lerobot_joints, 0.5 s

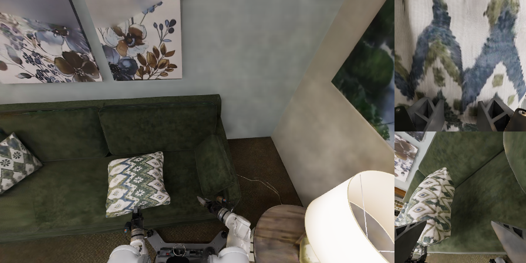R joints -112 -87 108 -116 40 59 30, 387 -109 289, 66 66 -36, 16 -60 -79, 87. L joints 124 -93 -103 -93 -99 5 -29, 375 316 205, 97 23 -7, 4 13 99, 25. Camera -50 -40 1470, 65 -2 -76, 1 -100 3
{"right_j1.pos": -112.0, "right_j2.pos": -87.3, "right_j3.pos": 107.6, "right_j4.pos": -116.4, "right_j5.pos": 40.1, "right_j6.pos": 59.3, "right_j7.pos": 29.9, "right_grip.pos": 100, "left_j1.pos": 123.5, "left_j2.pos": -93.3, "left_j3.pos": -102.8, "left_j4.pos": -92.7, "left_j5.pos": -99.4, "left_j6.pos": 4.7, "left_j7.pos": -28.9, "left_grip.pos": 29}

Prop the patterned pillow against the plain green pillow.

{"right_j1.pos": -102.7, "right_j2.pos": -81.4, "right_j3.pos": 101.1, "right_j4.pos": -103.5, "right_j5.pos": 62.4, "right_j6.pos": 59.4, "right_j7.pos": 19.0, "right_grip.pos": 100, "left_j1.pos": 122.9, "left_j2.pos": -92.0, "left_j3.pos": -97.7, "left_j4.pos": -96.3, "left_j5.pos": -97.9, "left_j6.pos": 9.1, "left_j7.pos": -26.5, "left_grip.pos": 0}
